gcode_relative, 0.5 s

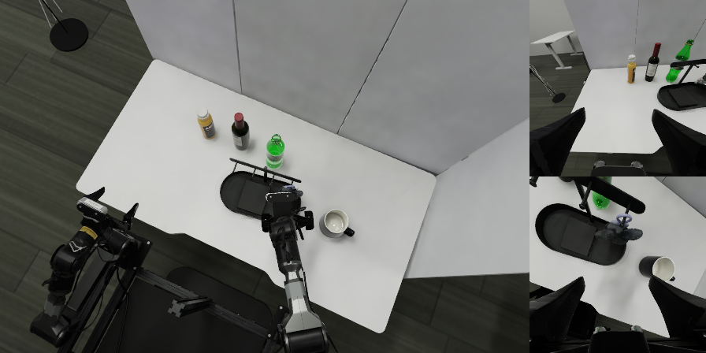R 292 -147 206, 35 4 -94, 46 -88 13, 100. L 114 321 275, 88 6 -48, 2 -100 -10, 101. Camera 72 -171 1379, 25 12 -96, 43 -90 0

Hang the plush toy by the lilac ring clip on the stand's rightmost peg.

T1 G91 G1 X-0.8 Y0.1 Z-0.5 A0.1 B0.1 C0.1 S101.2
